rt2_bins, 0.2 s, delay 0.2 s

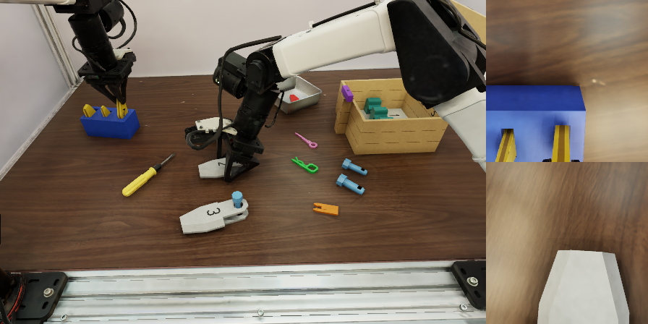R 266 56 17, -21 45 -87, 96 28 -8, 64. L 436 312 94, 11 -3 -99, -19 -98 1, 10. Camera -215 10 454, 75 1 -66, -1 -100 -3

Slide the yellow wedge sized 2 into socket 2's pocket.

0 130 117 137 129 124 130 69 127 124 138 119 128 130 255
